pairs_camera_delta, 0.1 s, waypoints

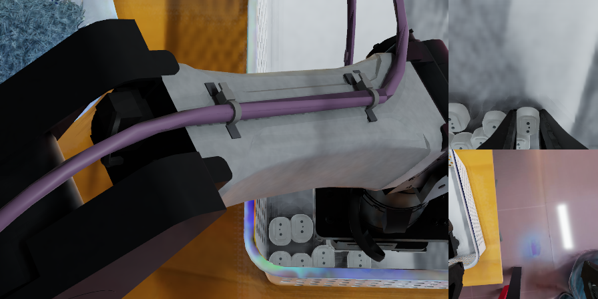R 324 8 496, 12 -10 99, 96 25 -9, 90. L 117 65 776, 0 36 93, 100 2 -1, 16. Camera 770, 0 -34 -94

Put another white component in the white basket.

R: position x=+0 y=+0 z=+0 | L: position x=-8 y=-3 z=+1 rotation rx=+0.2 ry=+0.4 rz=+0.2 grip=-6
